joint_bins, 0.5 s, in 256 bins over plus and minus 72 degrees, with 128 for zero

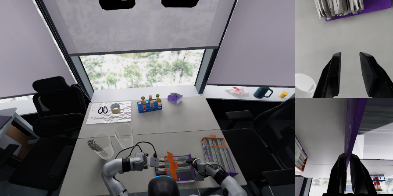R joints -47 -101 46 -25 -54 -38 33, 256 -233 82, 46 2 -89, -3 100 1, 5. L joints -100 58 -76 -30 -43 70 -49, 241 66 107, 8 -16 -98, -98 17 -10, 24. Camera -48 46 1020, 69 -1 -72, -4 -100 -3

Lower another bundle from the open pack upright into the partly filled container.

128 128 128 128 128 128 128 0 144 114 142 137 116 135 145 79
